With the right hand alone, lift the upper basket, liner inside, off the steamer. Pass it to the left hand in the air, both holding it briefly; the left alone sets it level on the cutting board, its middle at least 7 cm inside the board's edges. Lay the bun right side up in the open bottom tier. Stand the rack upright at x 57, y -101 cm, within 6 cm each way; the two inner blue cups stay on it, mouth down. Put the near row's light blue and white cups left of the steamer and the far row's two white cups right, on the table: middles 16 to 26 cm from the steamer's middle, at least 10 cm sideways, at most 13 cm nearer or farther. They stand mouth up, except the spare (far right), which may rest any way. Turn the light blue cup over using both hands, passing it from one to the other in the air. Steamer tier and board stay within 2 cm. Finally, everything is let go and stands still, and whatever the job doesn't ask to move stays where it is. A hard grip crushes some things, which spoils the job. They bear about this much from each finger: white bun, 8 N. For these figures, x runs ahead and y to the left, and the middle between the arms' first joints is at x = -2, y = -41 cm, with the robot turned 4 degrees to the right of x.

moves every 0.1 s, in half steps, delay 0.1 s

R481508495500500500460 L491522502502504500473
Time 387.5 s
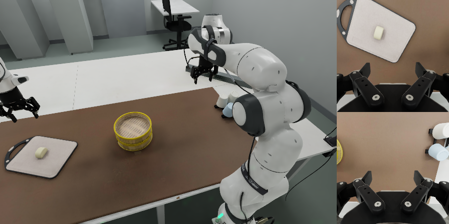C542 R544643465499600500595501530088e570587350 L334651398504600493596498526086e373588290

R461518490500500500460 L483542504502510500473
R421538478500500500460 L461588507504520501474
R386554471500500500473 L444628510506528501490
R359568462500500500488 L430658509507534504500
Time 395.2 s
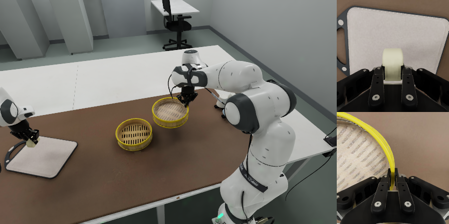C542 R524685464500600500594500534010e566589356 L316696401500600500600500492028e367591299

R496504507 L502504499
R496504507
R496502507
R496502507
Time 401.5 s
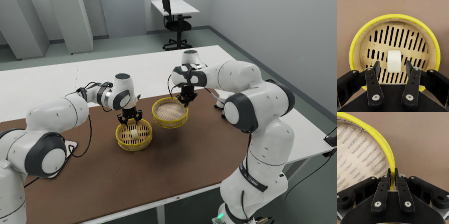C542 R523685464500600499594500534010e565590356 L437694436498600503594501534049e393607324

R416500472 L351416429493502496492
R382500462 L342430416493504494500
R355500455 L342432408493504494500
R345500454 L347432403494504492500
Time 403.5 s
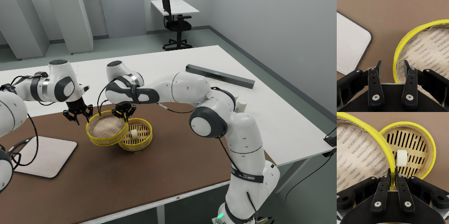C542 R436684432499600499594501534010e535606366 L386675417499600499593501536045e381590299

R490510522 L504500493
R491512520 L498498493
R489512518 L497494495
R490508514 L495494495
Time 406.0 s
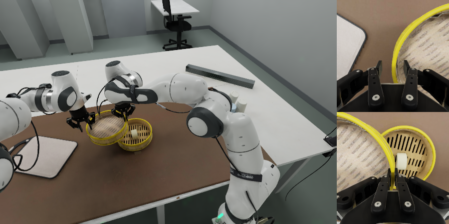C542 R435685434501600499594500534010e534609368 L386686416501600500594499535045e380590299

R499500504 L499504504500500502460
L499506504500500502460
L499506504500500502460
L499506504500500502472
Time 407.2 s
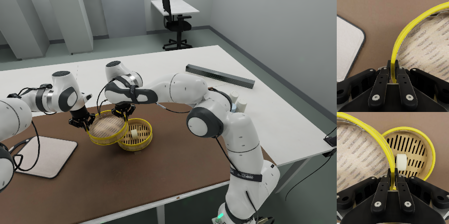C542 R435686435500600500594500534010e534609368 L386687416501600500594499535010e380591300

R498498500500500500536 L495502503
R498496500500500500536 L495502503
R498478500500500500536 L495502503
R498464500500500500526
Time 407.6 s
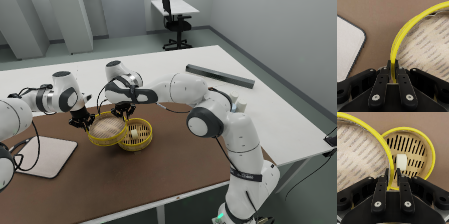C542 R435683435499600501594500534038e534608368 L385689416500600499594501534010e380591300

R504438499498500500514 L480488497
R508420500 L459482490
R546434514498504500500 L412484473
R580456527498510501500 L372486459
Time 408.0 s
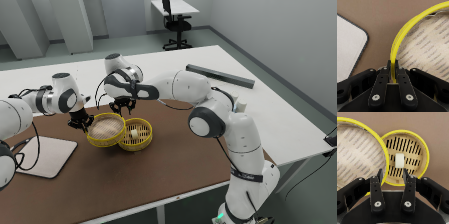C542 R437673436499600502594500533046e536606366 L380690417500600499593501536010e379591301

R623488542500514502538 L345490444
R655510548499518504538 L335492433
R670524547499518506538 L337492427503504495490
R677528543500518508527 L345492427503504495490
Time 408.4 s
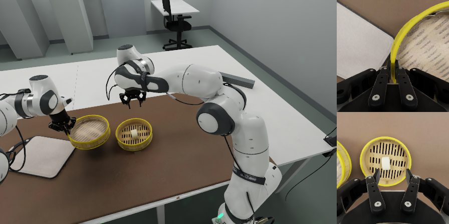C542 R456669447499600505597500523070e545599363 L353691411499600498593502536010e375590299

R676526537500518508514 L351494429506504493490
R672524536502518509500 L356494434506502493490
R669524535502518509500 L357496437506502493490
R664524538502516509500 L359496439506502491490
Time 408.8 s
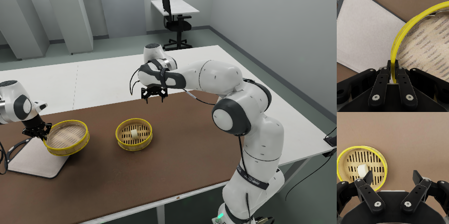C542 R487671457497600508600502509084e558592356 L322692400498600498593503535010e370590296

R661522539501516511500 L361498446506502491490
R658522543503516511500 L362502452506502491490
R655520546503518511500 L382512468506502491490
R654520545503518511500 L399522482506502491490
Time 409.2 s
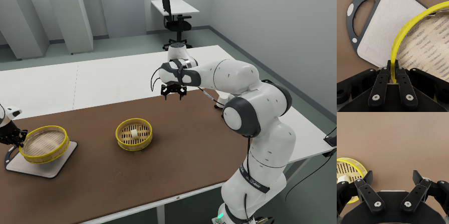C542 R510673465496599511600504499084e564589352 L301692390499600498594502535010e366591296

R651520547503518511500 L444532502506502491490
R648518550503516513500 L478538513504502491490
R648518552505516514500 L503526519504502491490
R649518555505516512500 L513510520506502493490
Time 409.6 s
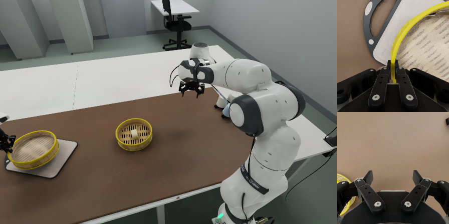C542 R536674474494599514599508488084e569588351 L292699388499600498593501535010e362592299

R649518557505516512500 L515494520508502494490
R646518558505516512500 L516486519508502494490
R645520564505516512500 L518484517508502494490
R645524570505516512500 L519486515506502493490
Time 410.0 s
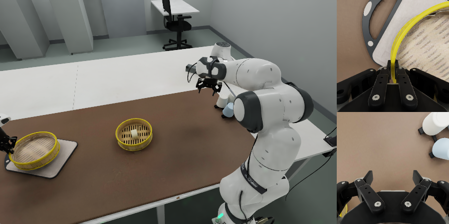C542 R562674481492598519596512477084e574588353 L292700389500600498594501535010e362593301

R645526578506516510500 L516488510506502493490
R645526587506518510500 L513490505503502495490
R646526593504518509500 L510492501
R649526596504516509500 L507494496
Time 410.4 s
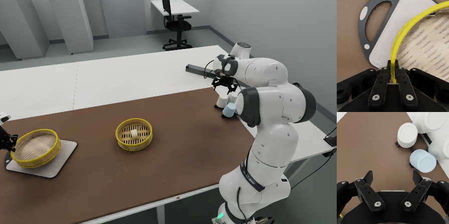C542 R589676490491597523592517464084e578591360 L293699391502600501594498534010e362593300

R648526598506516510500 L506496493
R647526595504514509500 L505496495
R618540588504514509500 L503498495
R591552581504512509500
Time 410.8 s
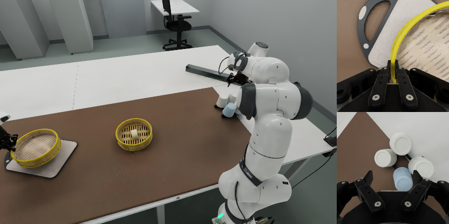C542 R613678500491596528586521454084e582596369 L294698391503600501594497534010e362593300

R543562567502508507500
R510564556502504507500
R493548544
R489530534
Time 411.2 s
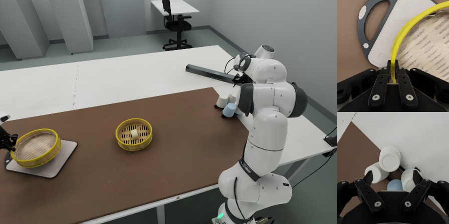C542 R618685505491595528584523450084e585600375 L294698391503600501594497534010e362593300

R489516528
R487510526
R488512524
R488514522
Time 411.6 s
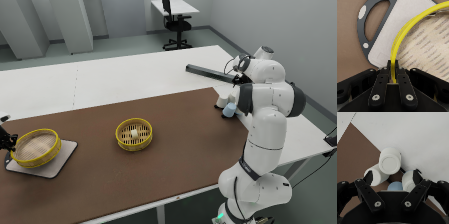C542 R617685506490595529583524450084e585601377 L294698390503600500594497534010e362593300

R491516520
R494514517
R497508512
R499502506
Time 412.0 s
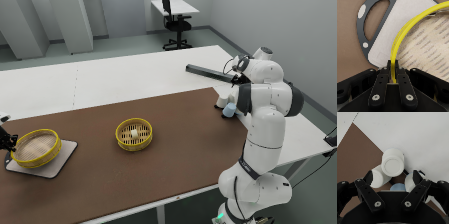C542 R616687508489595529584525451084e585602378 L294699390503600500594497534010e362593300

hold
R501494496
R500496494
R500498494
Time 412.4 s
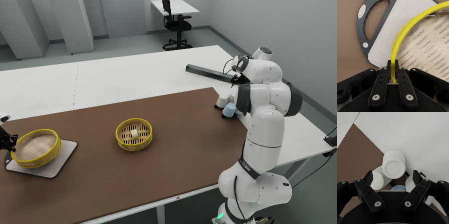C542 R616687509489595529584525452084e585603379 L294698390503600500594497534010e362593300

R500498492
R500498492
R500498492
R500498492
R500498492
R499514498 L498518501
R496530501 L498536501
R494554509 L498550501
R491574518 L497560503
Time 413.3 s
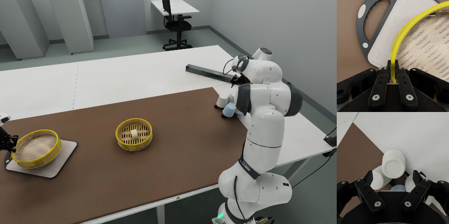C542 R616690508488595529584525452084e585603380 L294702390502600501594497534010e362593300

R491580527 L496556507
R490580531 L494552509
R493564529 L493536511
R495548526 L493524511
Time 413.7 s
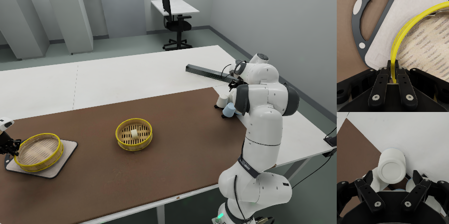C542 R615699510488595528584525452084e585605382 L295707389502600501594497534010e361594301

R496528522 L495514511
R497514520 L495510511
R497508518 L495508511500500500530
R497506518 L496508509500500500530
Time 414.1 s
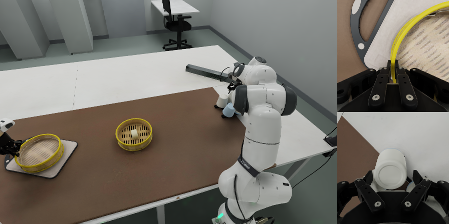C542 R614702511489595528584524452084e585607384 L294708390502600501594497535015e361594302

R498508516502500499460 L496490509498500500530
R500510515502500499460 L496474507498500500518
R501508511500500500460 L495446505498500500506
R502504507500500500460 L498424500
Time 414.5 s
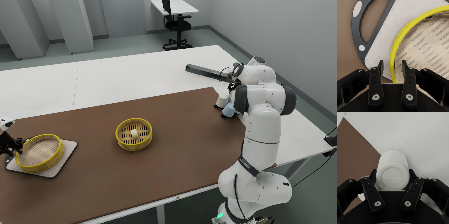C542 R614703512489595530584525452063e585608385 L294705392502600502594497534039e361594302

R506488500500500500460 L501422494
R510472492500500500460 L503426488
R513442483500500502460 L502450484
R516416471 L503472482
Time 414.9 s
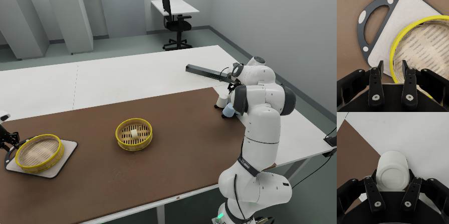C542 R615701513489595531584525452063e585607384 L294696393503600503594496534039e362593300

R516380453 L501486482494498500500
R518352438 L500494484494498500500
R481368427494500499490 L498494483494498500500
R448396423491500496490 L498494483494498500500
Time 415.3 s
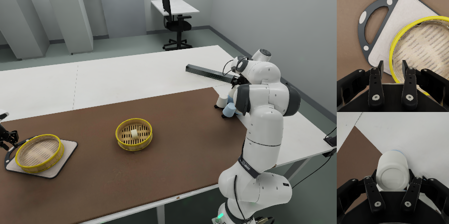C542 R615681510487594532584528454063e584602378 L294695392504600503594496534039e362593299

R397444418485502492490 L498494485
R359482414484504492490 L495494488
R337504411482504491490 L496494491
R334508408482504491490 L497496495
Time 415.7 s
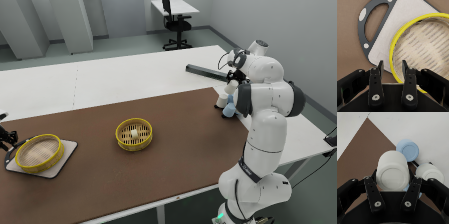C542 R593677503487596526585524453063e579596371 L294694391503600501594496534039e362593299

R340506407484504490490 L499498498
R346502409486504488490
R350500410488504489490
R353498411488504489490
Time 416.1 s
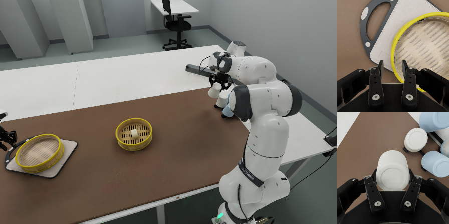C542 R565678495489597520586520453063e573593365 L294694391503600500594497535039e362592299

R355498413488504489490
R357498414487504486490
R359500414487504486490
R360500419487506486490
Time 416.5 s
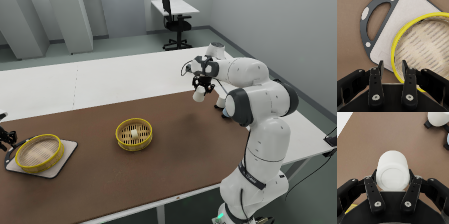C542 R538679486490598514586516452063e568592362 L294694391503600500594497535039e362592299

R363498422487506484490
R364496426489504485490
R364494434489504485490
R362496442489504485490
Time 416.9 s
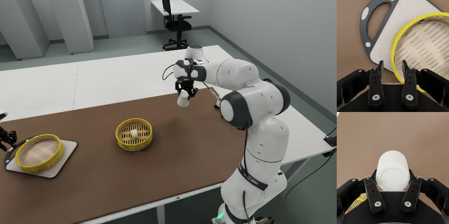C542 R512679474491599508587511452063e562593361 L294694391503600500594497535039e362592299

R362500452490506483490
R360504460490506483490
R381530472492506483490
R404554480494506484490
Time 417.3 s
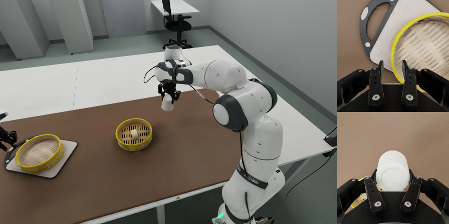C542 R489680466493600502588507452063e556595364 L294694391503600500594497535039e362592299

R452588496496506484490
R489610503498506485490
R513620514501506488490
R521620514503504488490
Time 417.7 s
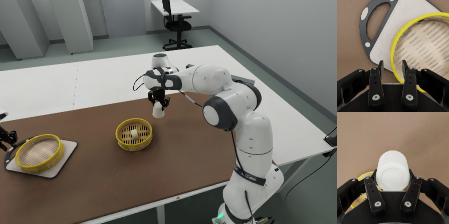C542 R480695464496600498588503452063e550601370 L294694391503600500594497535039e362592299

R525602508505504489490
R526580503505504489490
R527554501504504491490
R527536501506504491490
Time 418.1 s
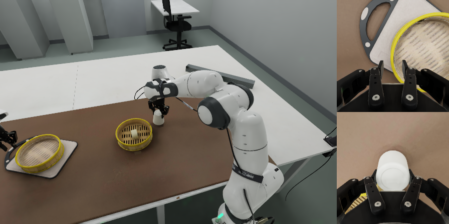C542 R480710465496600497587502451063e547605374 L294694391503600500594497535039e362592299

R527516501506504491490
R527506501506504491490
R527502499504502491490
R527502499504504491490
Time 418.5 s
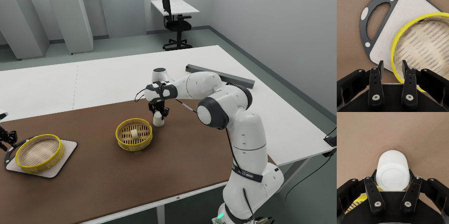C542 R480712465496600497587502451063e547605375 L294694391503600500594497535039e362592299

R527502499504504491490
R527502499504502491490
R525502498504502491490
R521502497504502493490
R516500494
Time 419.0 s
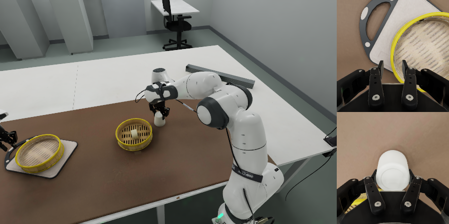C542 R482712466499600499587500450063e547605374 L294694391503600500594497535039e362592299

R510500494
R506500493
R503500497
hold
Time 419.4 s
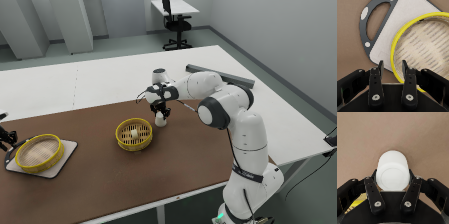C542 R484712465500600500587500450063e548604374 L294694391503600500594497535039e362592299

hold
hold
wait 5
R498498500500500500521
R498498500500500500521
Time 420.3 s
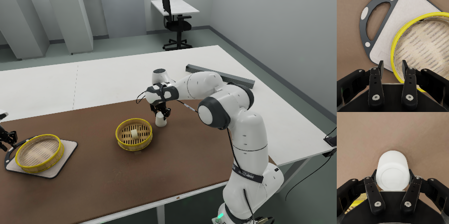C542 R484712465500600500587500450063e548604373 L294694391503600500594497535039e362592299

R498482500500500500521
R498464500500500500517
R498426501500500500505
R497388503
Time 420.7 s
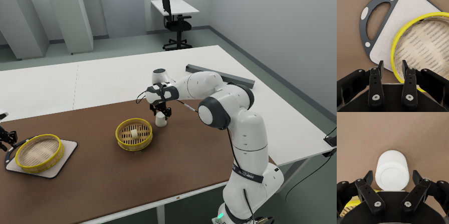C542 R484711465501600499587499450084e548603372 L294694391503600500594497535039e362592299

R501360504
R505346505501502502500
R544378507503510505500
R582414511502520507500
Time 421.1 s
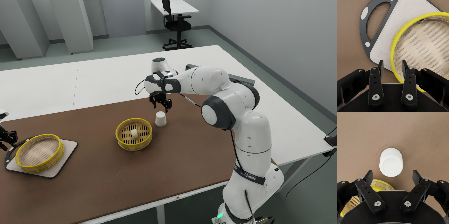C542 R487690466501600501585499448084e552599368 L294694391503600500594497535039e362592299

R625452513502528509500
R652476510501534511500
R662486504503536513500
R659486499506538516500
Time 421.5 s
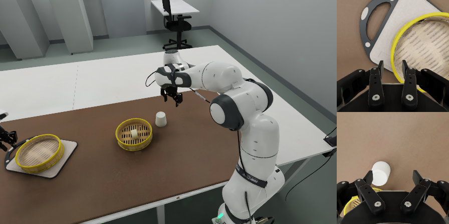C542 R508686470502600502577500437084e558594363 L294694391503600500594497535039e362592299

R656484496508538518500
R652482495508538518500
R651482497508538518500
R648482501508538518500
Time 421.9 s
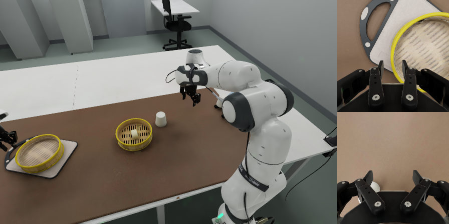C542 R536685472500600505564504423084e567590357 L294694391503600500594497535039e362592299

R647482507510538519500
R646482509510538519500
R647482513510538517500
R647480515510536517500
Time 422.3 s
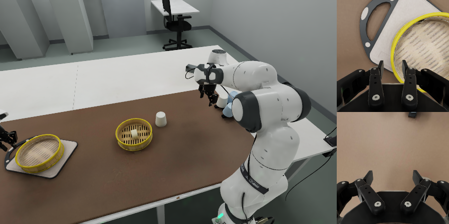C542 R562684473497600508546509412084e573588352 L294694391503600500594497535039e362592299

R648480517512536518500
R648480519513536516500
R643480520513532516500
R637482521513530516500
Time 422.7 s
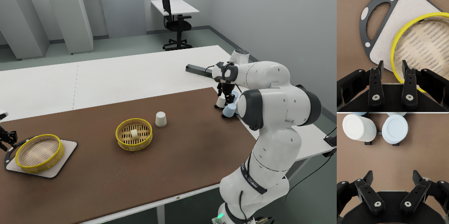C542 R588683474496599512526513404084e577587351 L294694391503600500594497535039e362592299

R607498527513526514500
R582516533513524514500
R540530537510516511500
R511542538508512508500
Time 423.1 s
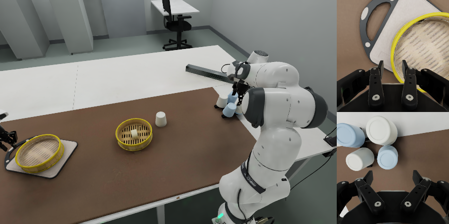C542 R604684475494598516511517402084e580588352 L294694391503600500594497535039e362592299

R495532534507506506500
R490518531507502506500
R489504526507502506500
R488494524508502508500
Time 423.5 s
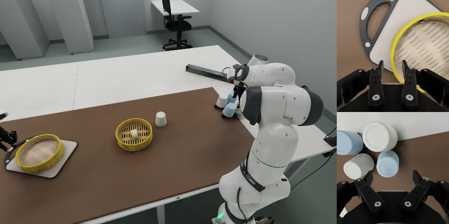C542 R605689476495599516509517402084e580589355 L294694391503600500594497535039e362592299

R486490523508502508500
R488492522509500506500
R491492518505498505500
R495496513
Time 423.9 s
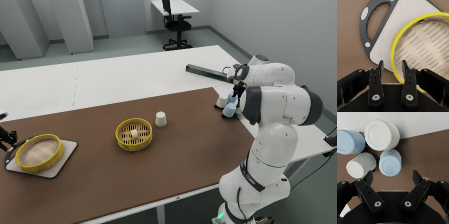C542 R604689478492598519507520402084e580589355 L294694391503600500594497535039e362592299

R498496508
R502498507
R505500505
R503502503
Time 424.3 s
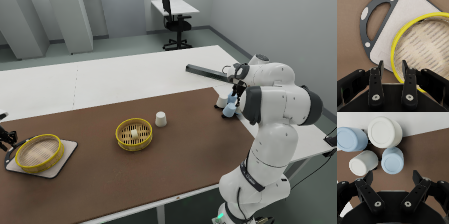C542 R604688479491598520508521403084e580589356 L294694391503600500594497535039e362592299

R502502500
R500502500
hold
hold
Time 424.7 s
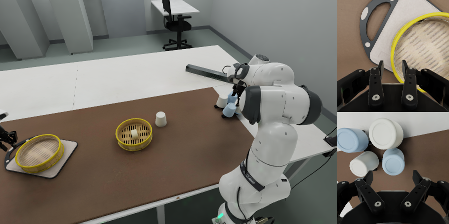C542 R604688479492598520509520402084e580589356 L294694391503600500594497535039e362592299

hold
hold
hold
hold
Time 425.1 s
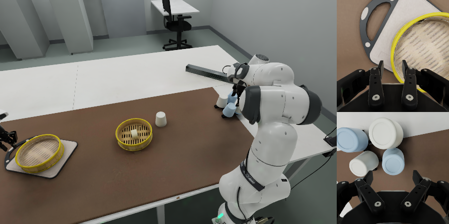C542 R604688479491598519509520402084e580589357 L294694391503600500594497535039e362592299

R500518502 L512498503501502496500
R499536506 L523496506501502494500
R495564511 L547492512504502484500
R496586517 L570486516506504477500
R497590520 L598480521506504467500
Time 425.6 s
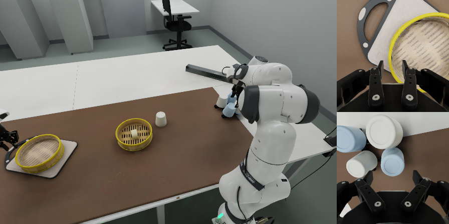C542 R603694480490598518508519402084e579591360 L297694392506600501594494535039e363592299

R497586518 L613472525508508461500
R499564512 L623464529510510459500
R500546508 L624460532513510458500
R501522504 L624458532513510458500
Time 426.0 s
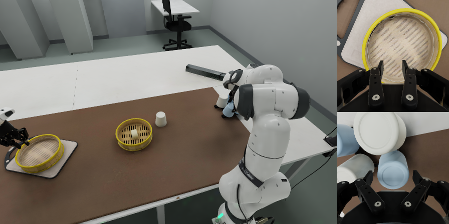C542 R602706482491598517508518402084e579593366 L313693396524597504591477533039e364592299

R501508502 L624458532513510458500
L624458532513510458500
R501498502505498497500 L625456534513510456500
R500500502505498497460 L625456534513512456500
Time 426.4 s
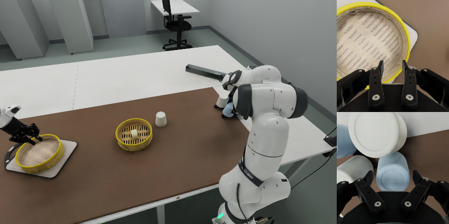C542 R602707483491598518509518402084e579594367 L331690400542590507585458530039e364592299

R500502500504498499460 L624456534513512456500
R499504496502500499460 L624458534513512456500
R500502494502500500460 L621460535513510456500
R497486489500500500460 L621464537513510456500
